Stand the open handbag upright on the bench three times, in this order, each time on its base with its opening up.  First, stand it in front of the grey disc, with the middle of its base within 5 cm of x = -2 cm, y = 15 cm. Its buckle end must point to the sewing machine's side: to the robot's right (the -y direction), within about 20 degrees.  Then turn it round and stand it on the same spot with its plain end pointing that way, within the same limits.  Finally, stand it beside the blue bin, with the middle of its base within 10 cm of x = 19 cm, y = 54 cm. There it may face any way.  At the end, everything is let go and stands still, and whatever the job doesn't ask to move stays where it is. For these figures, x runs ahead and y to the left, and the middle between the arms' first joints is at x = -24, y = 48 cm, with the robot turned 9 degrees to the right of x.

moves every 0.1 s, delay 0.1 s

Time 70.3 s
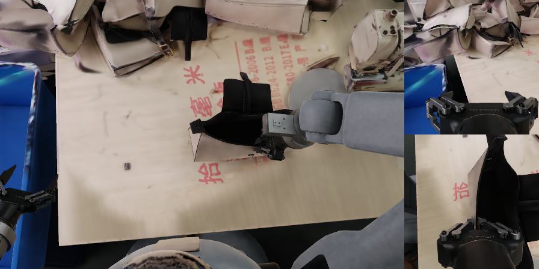C576 R529787304464593498497501600009e602640281 L399780296516562577598501479102e411727149

R522501485500498500492
R527500482500497500492
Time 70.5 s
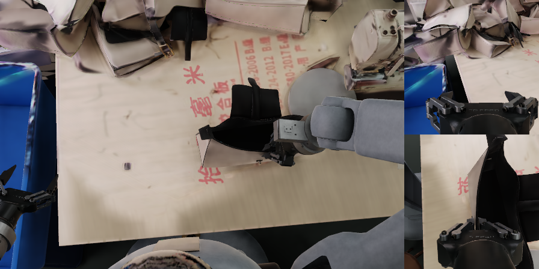C576 R532787302464593498496501600009e604640278 L399780296516562577598501479102e411727149

R532501477499498500492
R522500484
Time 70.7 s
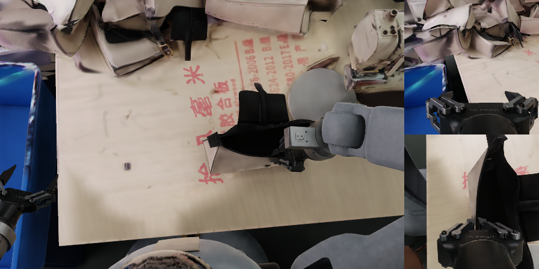C576 R538787298464593497494501600009e606638273 L399780296516562577598501479102e411727149

R523501484499499500492
R527501481500497500492
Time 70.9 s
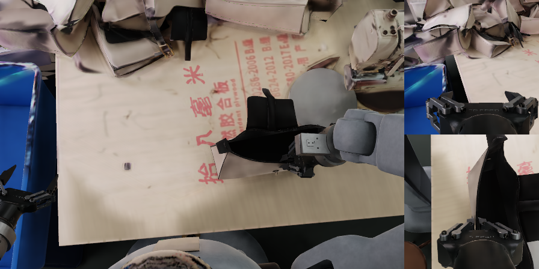C576 R543786295464593497492501600009e608637268 L399780296516562577598501479102e411727149

R533502478499497499492
R522501484
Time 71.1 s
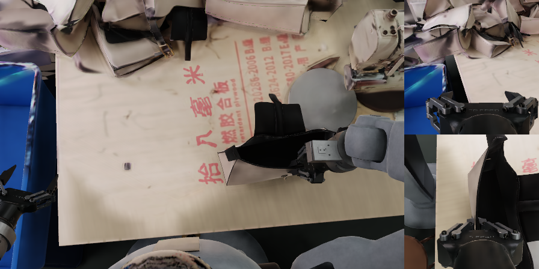C576 R548787291464593496490501600009e608635266 L399780296516562577598501479102e411727149

R519506488
R517510489500499500492
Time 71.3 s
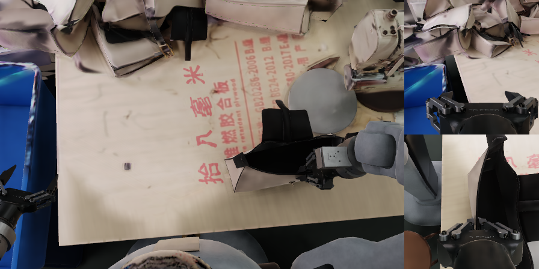C576 R552787288464593495489501599009e608634264 L399780296516562577598501479102e411727149

R517512488
R514510491500499500492
